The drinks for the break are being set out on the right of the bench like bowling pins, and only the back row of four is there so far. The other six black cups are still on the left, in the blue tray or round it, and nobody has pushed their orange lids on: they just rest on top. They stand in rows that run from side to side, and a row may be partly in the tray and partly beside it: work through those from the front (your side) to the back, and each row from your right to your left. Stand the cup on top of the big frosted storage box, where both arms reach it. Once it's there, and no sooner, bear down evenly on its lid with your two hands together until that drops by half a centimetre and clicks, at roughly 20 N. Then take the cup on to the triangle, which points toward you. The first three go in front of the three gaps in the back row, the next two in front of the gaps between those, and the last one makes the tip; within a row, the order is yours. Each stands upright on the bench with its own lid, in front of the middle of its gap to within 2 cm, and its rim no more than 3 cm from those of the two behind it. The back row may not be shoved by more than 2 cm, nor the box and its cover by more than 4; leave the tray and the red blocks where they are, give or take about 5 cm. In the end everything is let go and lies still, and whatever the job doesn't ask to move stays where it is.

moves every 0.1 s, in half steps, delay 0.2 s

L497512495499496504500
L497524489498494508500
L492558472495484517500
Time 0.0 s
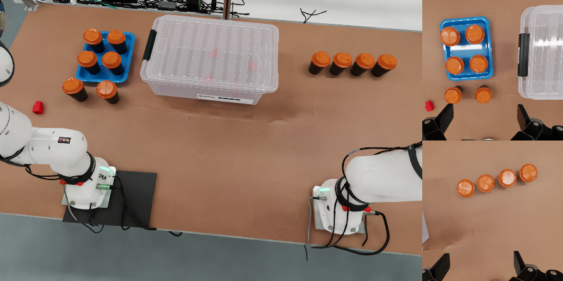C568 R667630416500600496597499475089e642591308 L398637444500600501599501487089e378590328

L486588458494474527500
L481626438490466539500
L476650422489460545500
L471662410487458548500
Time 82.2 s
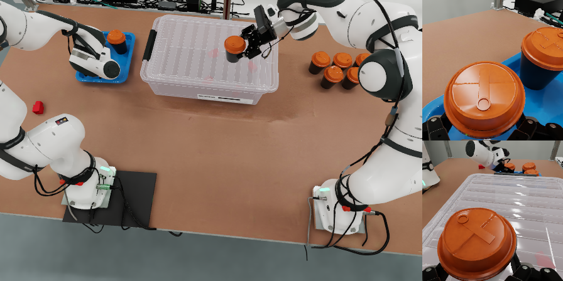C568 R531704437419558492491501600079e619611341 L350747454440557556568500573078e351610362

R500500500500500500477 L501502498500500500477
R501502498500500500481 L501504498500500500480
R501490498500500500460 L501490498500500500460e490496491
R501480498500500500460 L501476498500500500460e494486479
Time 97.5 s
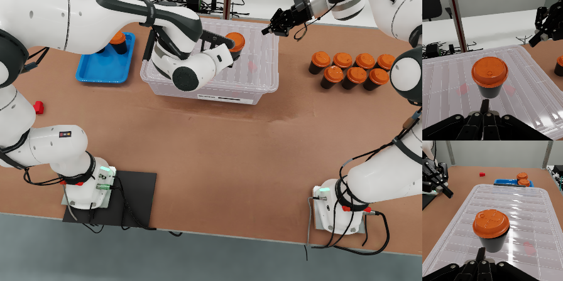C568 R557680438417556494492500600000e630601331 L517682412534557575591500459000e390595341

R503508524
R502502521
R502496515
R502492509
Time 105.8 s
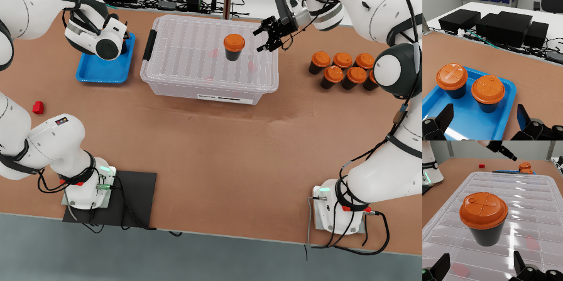C568 R551698441419558492491500600089e627608340 L390714464473559576594500533089e372594341

R499502504 L491604531506504502500
R498502506 L496588532508504502500
R498502506 L498556533508502502500
R498502506 L494526534509502505500
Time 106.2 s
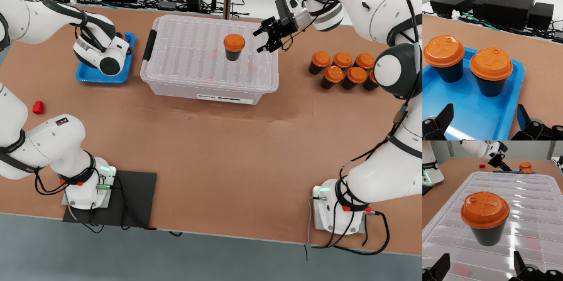C568 R551698440419558492490501600089e627608339 L388736463476561576595499530089e359604357

R498502506 L491494535509500505500
R498502506 L488472534511498505500
R498502506 L486462533511498505500
R498502506 L484458531510498507500
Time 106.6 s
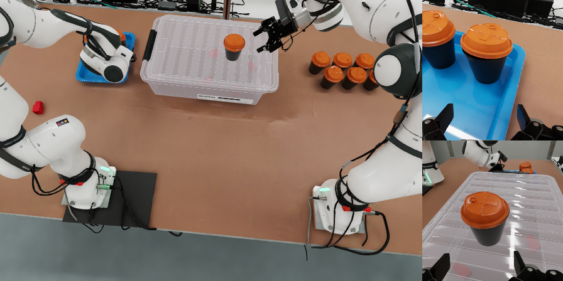C568 R551698440419558492491501600089e627608339 L390747463479562576596498528089e354611365

R498502506 L486460527510498507500e524482489
R498502506 L486460527510498507500
R497502503 L485464521510498507500
R497502503 L488468513507500504500
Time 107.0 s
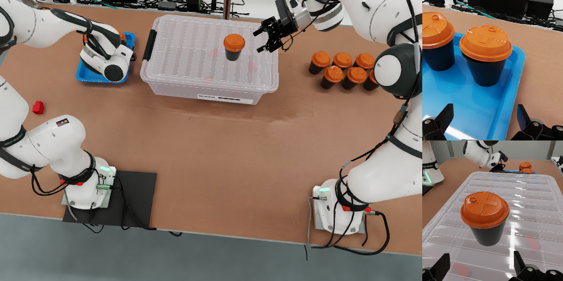C568 R551698440419558492491501600089e627608340 L389747465478561576596498529089e354612366

R497502503 L491474503505500504500
L492482498
L496494493
L500504487
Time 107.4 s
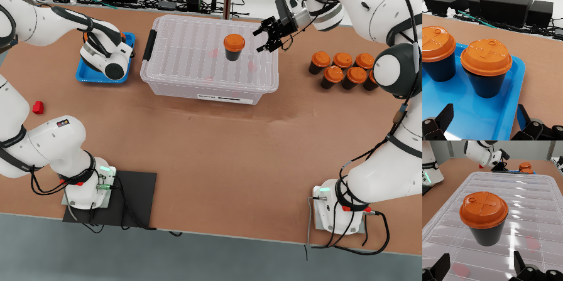C568 R551698441419558492490500600089e627609340 L388742469477557579596499529089e356611365

L500508487
L500508492
L501504496
hold
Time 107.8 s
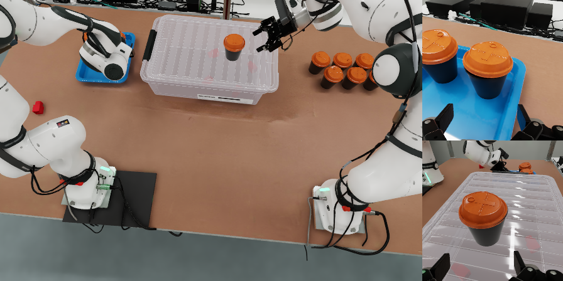C568 R551699441419558492490500600089e627609340 L388742468476557579596500529089e357609364

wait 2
R490502497 L499502510
R482504497 L494506519
R464510495 L489510536
R451514498 L486516554
R443518502 L487522565
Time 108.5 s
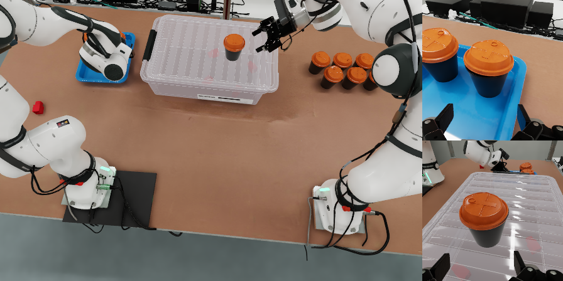C568 R549699440419557491490501599089e627609340 L387742468476557579596500529089e357610364

R440520505 L489532570
R452518508 L496540561
R464514510 L499542552494502500500
R478508510500506500500 L503540539494502500500
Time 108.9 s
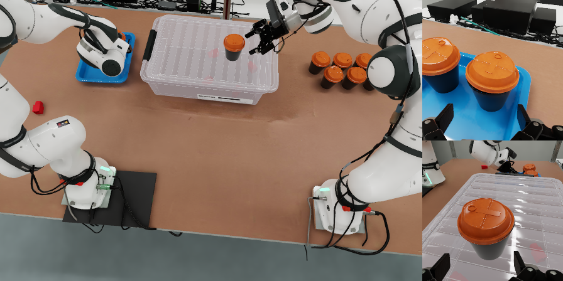C568 R541701439419557490488500599089e624610341 L384741474476555580595499530089e356611366

R490504512500506500500 L506536529494502500500
R495502511500506500500 L506530521496504501500
R497502510500506500500 L506528516495504503500
R497502510498506499500 L506526516
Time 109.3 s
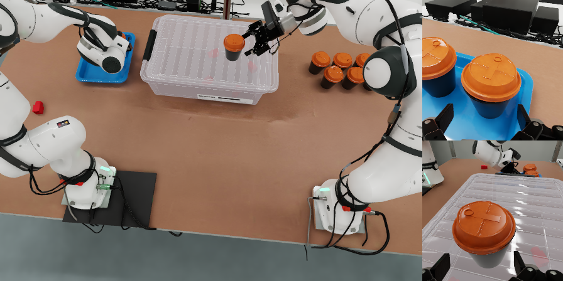C568 R538702439419557490488500599089e623611342 L383742478476556579595498530089e354614368

R496502507 L506526516
R488504505 L502528521
R480506502 L498526527
R473508500 L493522531
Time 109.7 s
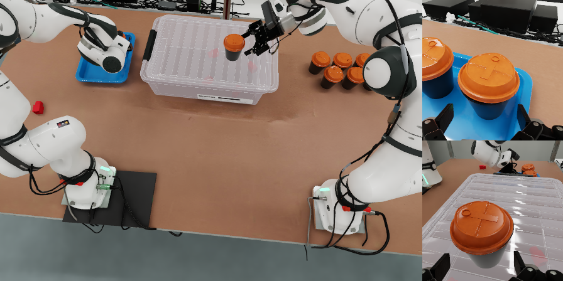C568 R538702440418557492490500599089e623611342 L384744479476556579596500529089e354615369

R469510499 L492516533
R466510500 L492512533
R466510500 L494510534
R477506501 L497508524
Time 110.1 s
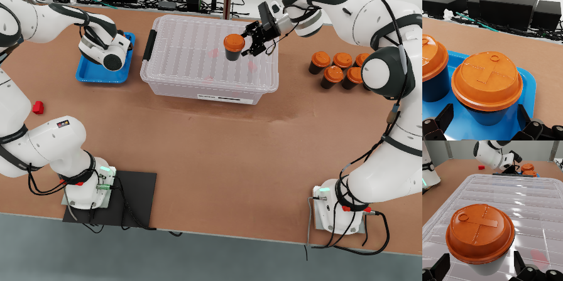C568 R534703439418557492490500600089e622612342 L382747483476558578596500529089e352619372

R485504502 L501506517
R493502504500502500492 L502504509500500500492
R497500503500502500492 L503500505500500500492
R497500503500500500488 L503498503500500500488
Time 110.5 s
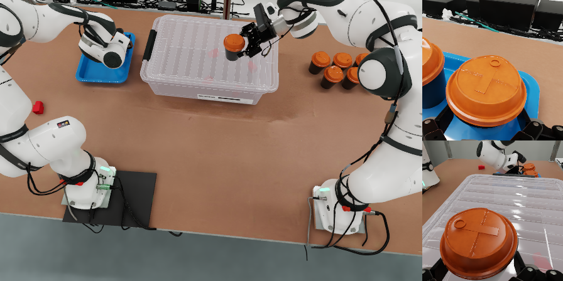C568 R531704439418557492490500600089e620613343 L381748487476558578596500529089e351622374

R498500501500500500495
R498500501500500500491 L502498501500500500492
R498500501500500500495
R498500499500500500477 L500500500500500500477
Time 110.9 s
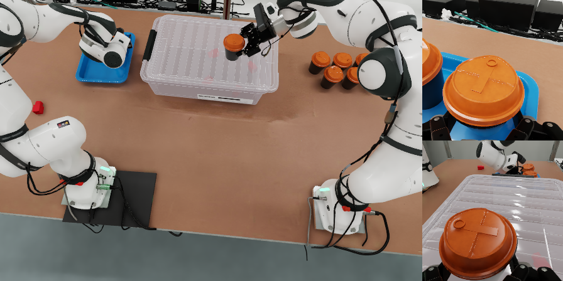C568 R530704439418557492491500600077e620613343 L382748487476558578596500529076e351622374

R498502499501500498481 L500500500500500500481
R498492499501500498460 L500486500500500500460
R498482499501500498460 L500474500500500500460
R500460500500500500460 L498446499500500500460
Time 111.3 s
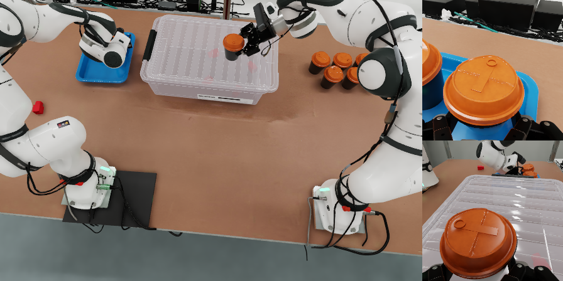C568 R530704439418557492491500600072e620613343 L382748487476558578596500529072e351622374

R504442499 L497420497
R507442496 L494416494
R510446488 L491420489
R513460483 L488444484
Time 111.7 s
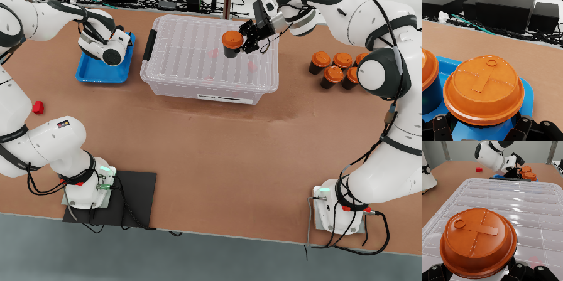C568 R529700441418556494492500600072e620613343 L383744489478558579596499527072e352621373

R515472479 L488466478
R517482480499496496490 L487482473498494501490
R517486480499496496490 L487488473496494501490
R517488480499496496490 L487488473498494501490
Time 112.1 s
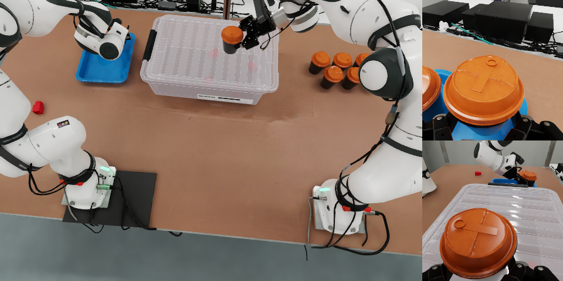C568 R528696442417556494493499600072e620612342 L383737490478556580596499527072e353617371

R517488480499496496490 L487486475
R517488480499496496490 L487484479
R517492484 L490484484
R514498488 L492488491
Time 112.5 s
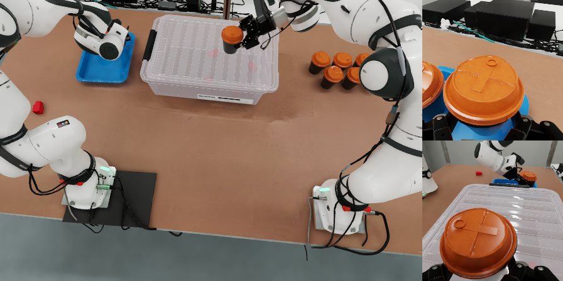C568 R528695441417556493492500600072e620612341 L383737489478558579596499528072e353616370

R509502490 L497494497
R504504495
R501504498 L501504504
L503504505
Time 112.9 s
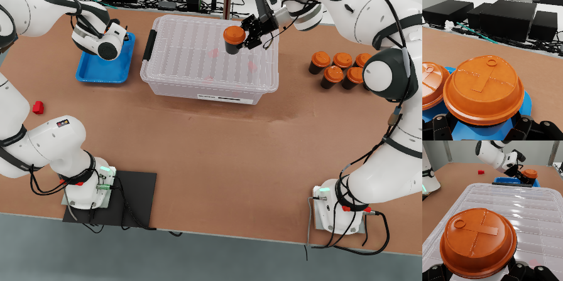C568 R530694439418557492491500600072e621610340 L381735487476557578596500529072e353614368

R499502504 L503504505
R499500504 L503504505
R499500504 L503504505
R499500504 L503504505
R499500504 L503504505
R499500504 L503504505
R499500504 L503504505
R499500504 L503504505
R512500502500502500490 L503490505
R526500497500506500490 L503476505
R565500486500512500490 L505436504
R600498472500520500490 L504396501
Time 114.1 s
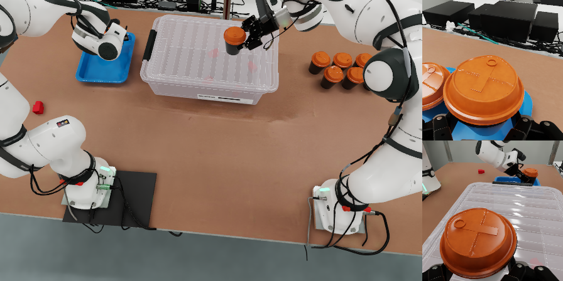C568 R531694439418557492491500600072e621609339 L381735487476557578596500530072e354613367

R642494457502528501490 L514354494499506502490
R667488444501534502490 L521324487499510502490
R683484434501538502490 L544318472501514504490
R685484428501540502490 L565328459502516507490
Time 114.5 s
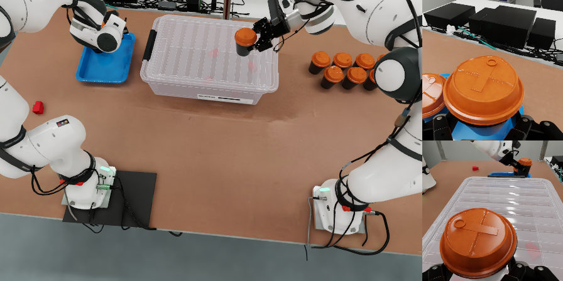C568 R545696438419558499499501600072e626605334 L384724488476559578595498531072e356609363

R683486428501540502490 L596364439502520509490
R678488429501540502490 L620396428500522508490
R675488432503540503490 L637436420500524508490
R674488436503540503490 L647462421500524508490
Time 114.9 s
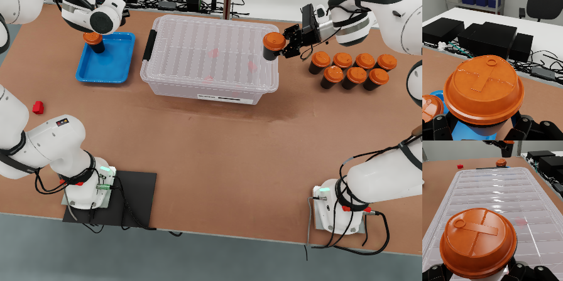C568 R574695431420558514517501598072e633595319 L397700486483558580597496524072e365598351

R674486438503540503490 L653482423500526506490
R672486441503540503490 L656490428500526506490
R672484443503538503490 L654492432500526506490
R672484443504538501490 L653492438502524507490
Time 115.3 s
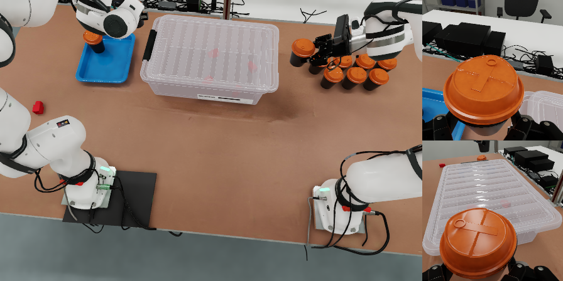C568 R603695422424559528536501593072e639590305 L423695476493558581599497511072e374594344

R672486443504536501490 L654492440502524507490
R672488441504536501490 L658494441502524507490
R668500442504534501490 L661500444500526506490
R665510445502532501490 L666504450499526504490
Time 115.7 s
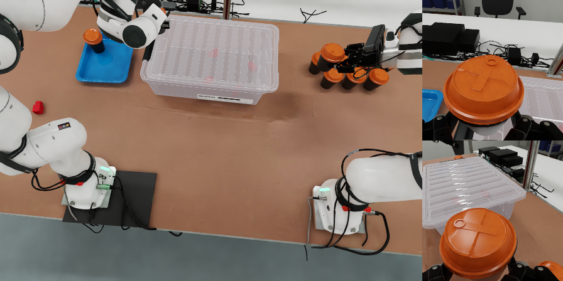C568 R631695415431558543554501584072e642588295 L448694466503557582600498498072e379594343

R649538451502530501490 L670506455498526501490e522530559
R636562460502528501490 L675506459496528501490e525538570
R609596472502522501490 L677508462496528501490
R591626488501520502490 L678508464498528501490
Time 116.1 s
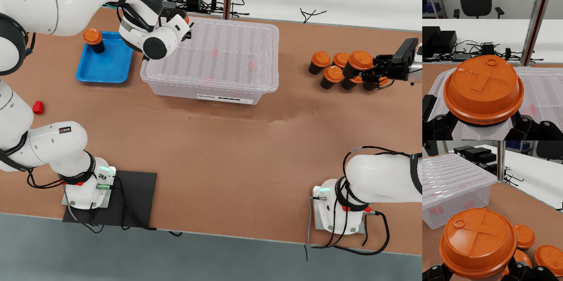C568 R657698408440558555568500573072e644588291 L473693455512556582599499486072e383596347

R565652505499514502490 L677510466498526501490
R546668514498510501490 L680512465497528503490
R528668523498506501490 L670512470499526502490
R520662531 L661510473499524502490
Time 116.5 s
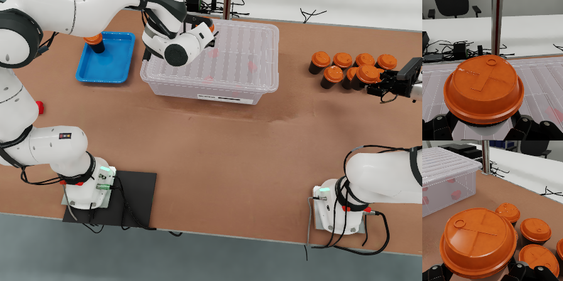C568 R669713402446557562575499566072e649590300 L499693446523557579596499473072e388602355

R512638535 L632518486499520502490
R505620537 L609526493501518502490
R501594538 L574542506504514501490
R500576535 L548554513506512502490
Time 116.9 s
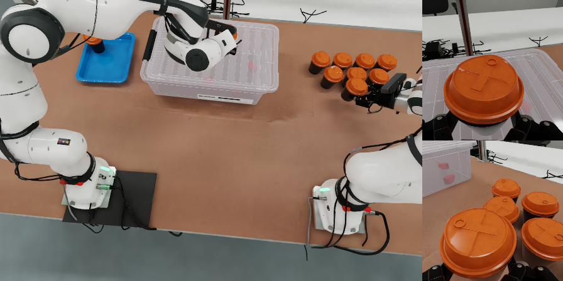C568 R671733403447558562576501565072e654596318 L519695439529558576594499465072e395609363

R503554530 L528548517506508500490
R507540525 L520536517506506500490
R509530519 L516518515507504498490
R509524517 L514506515507504496490
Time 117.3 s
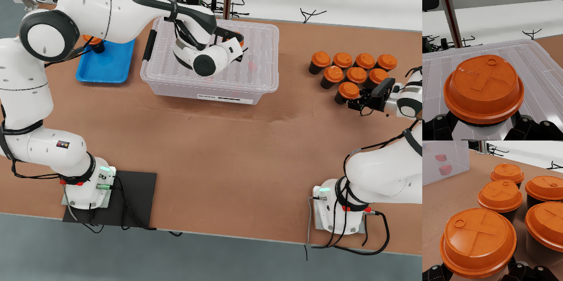C568 R669746406446558561575501566072e657603329 L527704437532560573592500460072e400615368

R508518515 L514508510505504497490
R508514515 L512508510505502497490
R508512515 L512506510505502497490
R508512515 L512506510505502497490
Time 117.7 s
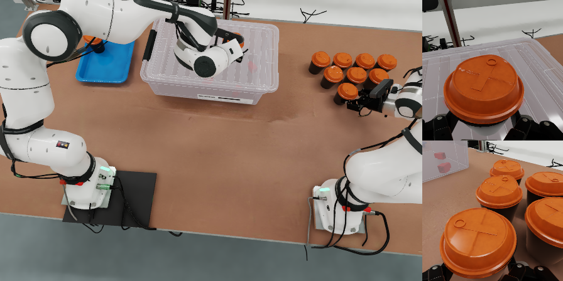C568 R669748406446558561575501566072e658605332 L528705438532560574592500460072e401617369

R508512515 L512506510505502497490
R505512512 L512508510505504497490
R504512507502502501514 L510508507503502497514
R503508505500500500507 L509508505501502498507
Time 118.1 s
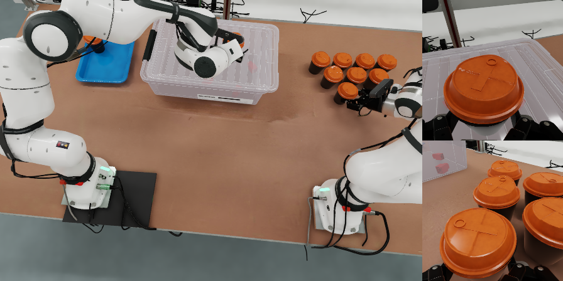C568 R670748407447558562576500565072e658605332 L528705438533559574591500460072e401617369

R502506501499500498518 L506508502501502498517
R501506498499500498514 L504506501500502500511
R507494490499500498508 L499486489501502498510
R514482481 L492468479
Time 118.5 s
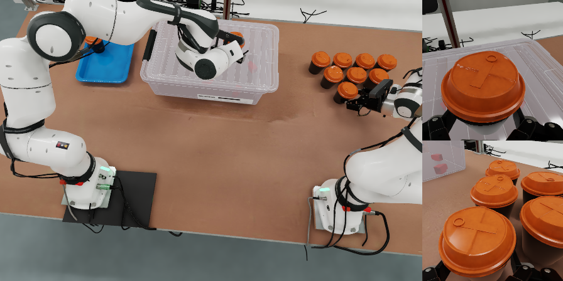C568 R670749408446557563576500565083e659606334 L529707439533558574591500459083e402618370

R529462465 L483448459
R538444451 L470434441
R537408446 L452422425e465406416
R526372449 L432416413e457392395
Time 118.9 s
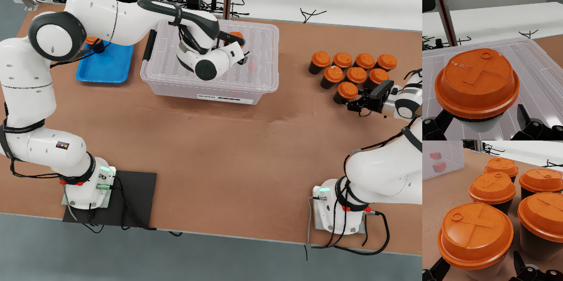C568 R673750407447558563577500564089e660606333 L531706437535558574591498458089e402618370

R504328459 L420412407503496505460
R487296467 L410408404502496507460
R466280473501498504460 L409416406504494507460
R453278475501496502460 L410424412504494507460
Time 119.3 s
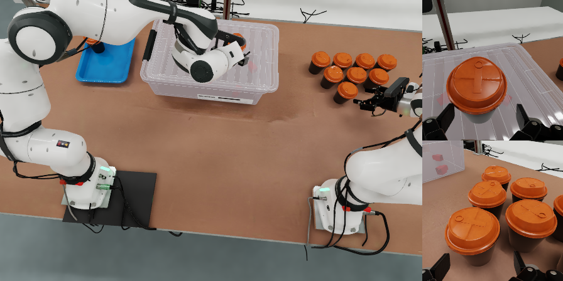C568 R680737403448559562576499565089e659600323 L529695426538558573590496457078e399609362

R426292482499490502460 L416446433506494508460
R405310490499486502460 L425464450505494510460
R372342503498478499460 L435484472503494509470
R350368513496472499460 L446498484502494507485
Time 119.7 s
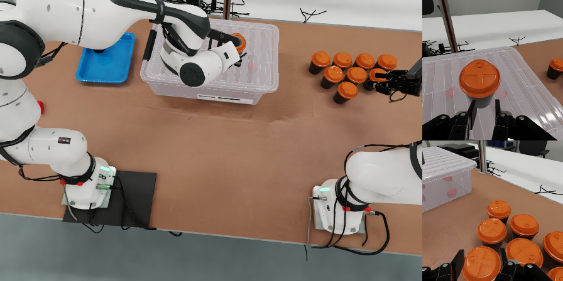C568 R677707404445557561574499568052e650590301 L524683414538557573590496456022e394598347

R329406519496466501467 L454504492502496507495
R323432526496462501484 L460508494500494506500
R323458532494460498490 L464506493500494506500
R328474538494460498500 L466504494500494506500
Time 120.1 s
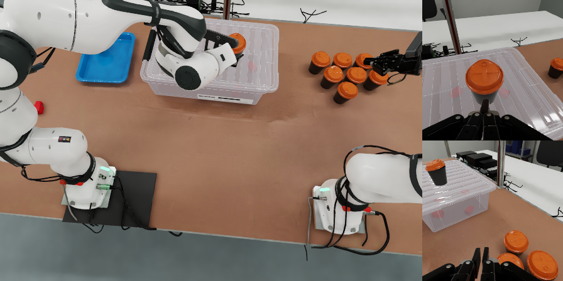C568 R655687410436556553563498577005e643588288 L521682412537557574590498457000e393595341

R330484545494460498500 L471498493501496504500
R332492551494460500500 L478490496
R334498558494460500500 L488484498505500504500
R334500565494462500500 L494484500505500504500
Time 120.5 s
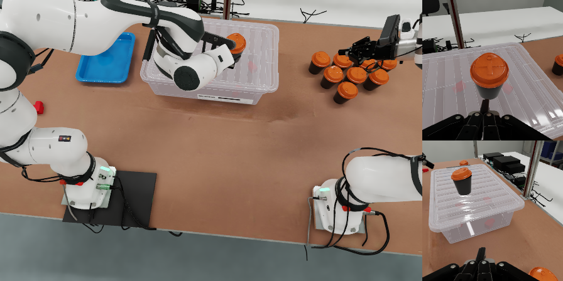C568 R628683416427557539545497589000e641588291 L518684412535559573591497459000e392595339

R333498569495462503500 L500488500
R330496570495462503500 L504496501
R332494572495462503500 L505502504
R332492572494462500500 L505506504
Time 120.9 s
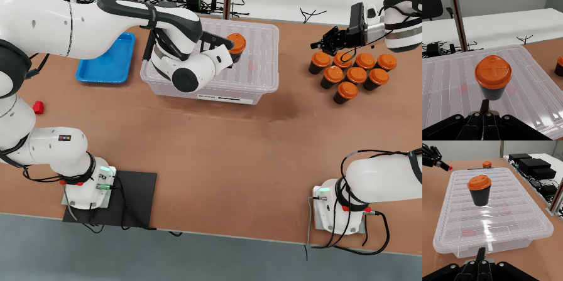C568 R602683424421558522525498597000e639590304 L516682411533557575591500459000e392593335

R343494570494464498500 L505506504
R353496564495464496500 L506506502
R381498554495468496500 L506506502
R403500546495474494500 L506506502
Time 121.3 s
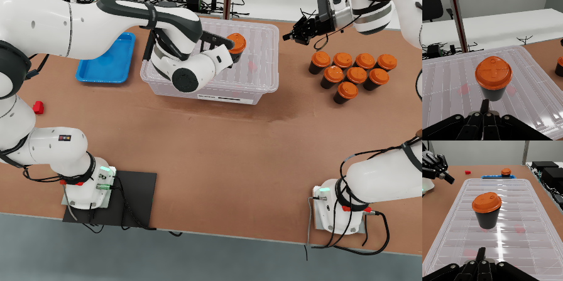C568 R575682433417556506506498600000e635595319 L516681411533557575591501459000e392593334

R436500533495482494500 L506506502
R458498523496486493500 L506506502
R480494511496492493500 L506504502
R494492505496494493500 L506500502
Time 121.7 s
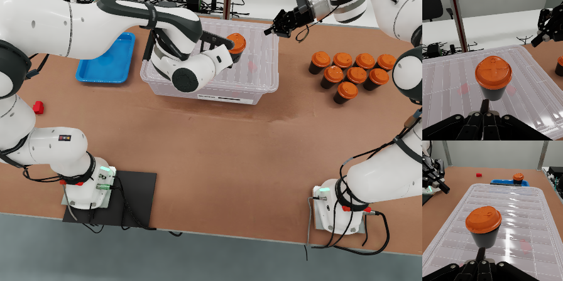C568 R559683440416555496494498600000e632602332 L516682411533557575591500459000e392593335

R502492499496496493500 L506498502
R504494495495498490500 L504496501
R506496494495498490500 L502496501
R506496494495498490500
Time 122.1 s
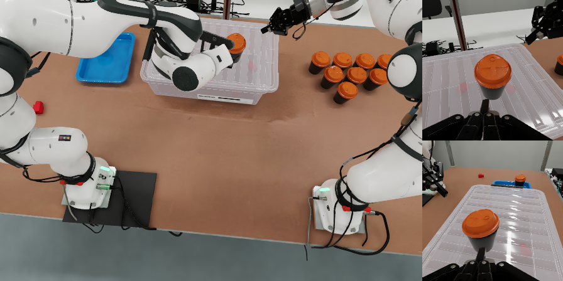C568 R557682442416554494492498600000e631604334 L516683412534558574591500459000e392593336

R502494494498498493500
R501496496
hold
R503500497
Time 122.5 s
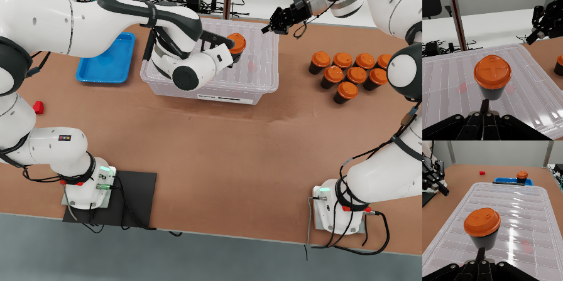C568 R558682441418557493491500600000e631604334 L517682412534558574591500459000e392594336

R503500497
hold
hold
hold
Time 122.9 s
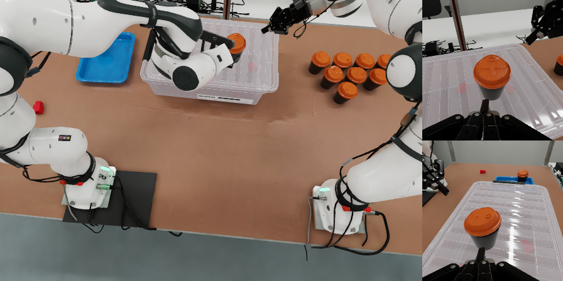C568 R558682441419558492491500600000e631604334 L517682412534558574591500459000e392594336

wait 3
R490498497 L503498511
R480498496 L507498519
R452498494 L520498546
R428498495 L532502566
R409498497 L545506585
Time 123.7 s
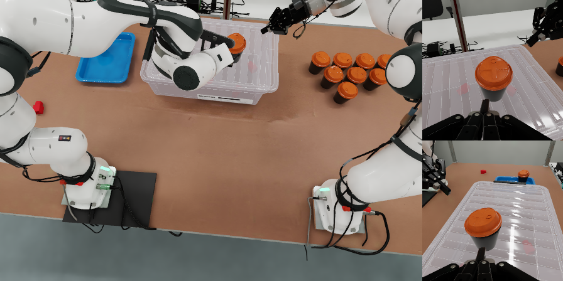C568 R556682440419558492490500599000e630604334 L516682413533558575592500460000e392594337

R395498502 L553516595497504497500
R400500505 L554524592495506496500
R412504509499506504500 L550526582494506498500
R437518514499506504500 L543534559494504498500
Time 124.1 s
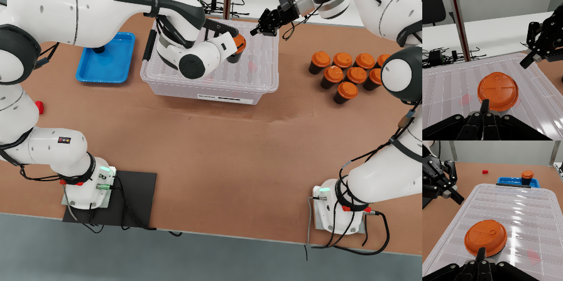C568 R544682437420559491489500599000e627604334 L519680425532556576592502460000e394598346

R456532520498506506500 L534536540
R474536525500504506500 L528532519
R482534526500504506500 L520526508
R484526524502504509500 L516518503
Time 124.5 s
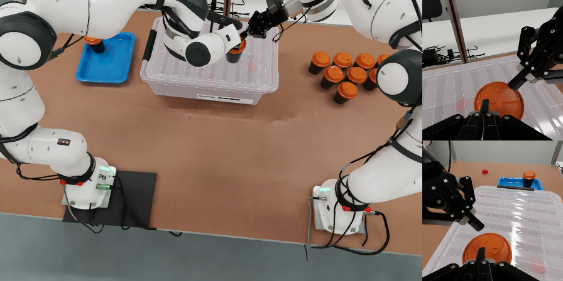C568 R536683436421560491489501599000e624604334 L523685434532559574592501460000e395604357

R485520523502504509500 L514512502
R483518520503504509500 L512512502
R486520519504504507500 L512514502502500494500
R487520517504502507500 L512516502502500494500
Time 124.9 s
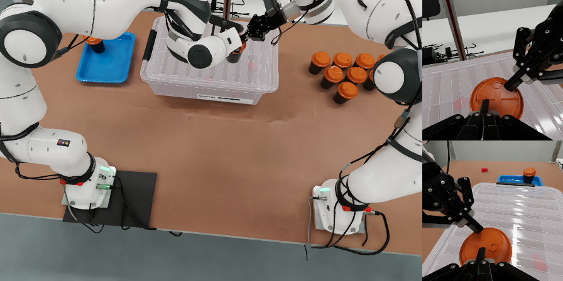C568 R536687436421560490490502599000e623606335 L524688434532559574591502459000e397606359

R487524515502502507500 L510520501500500494500
R487522515502502507500 L511520499500500494500
R487522515502502507500 L511518499498500493500
R487522515502502507500 L509518498498500493500
